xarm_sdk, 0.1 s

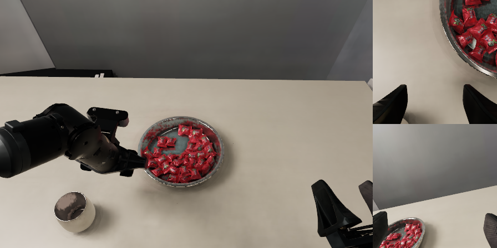R 182 -258 225, 98 19 1, 19 -92 -34, 100. L 296 147 102, 31 -5 -95, -16 -99 0, 58. Camera 2 -6 581, 66 0 -75, 1 -100 1
right.set_servo_cartesian([182.3, -257.7, 224.6, -88.3, -70.1, -80.4])
right.set_gripper_position(850)
left.set_servo_cartesian([295.8, 147.3, 102.1, -179.9, -18.4, -9.1])
left.set_gripper_position(496)

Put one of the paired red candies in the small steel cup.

right.set_servo_cartesian([182.3, -257.8, 224.7, -88.3, -70.1, -80.5])
left.set_servo_cartesian([332.2, 117.6, 102.8, -179.9, -21.3, -6.7])
left.set_gripper_position(408)
